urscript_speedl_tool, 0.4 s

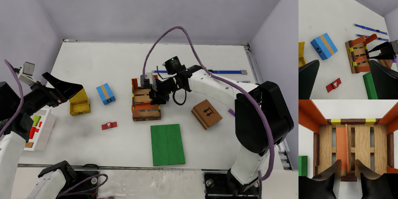R 7 630 320, -76 65 -7, -8 0 100, 26. L -287 494 296, 46 30 84, 74 -66 -17, 92. Camera 706, -1 89 45, 100 1 0

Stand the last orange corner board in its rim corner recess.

speedl(in_tool([0.000, -0.001, 0.000, 0.00, 0.00, 0.00]), a=5) # right
rq_move(180) # right
speedl(in_tool([0.000, 0.000, 0.000, 0.00, 0.00, 0.00]), a=5) # left
rq_move(0) # left
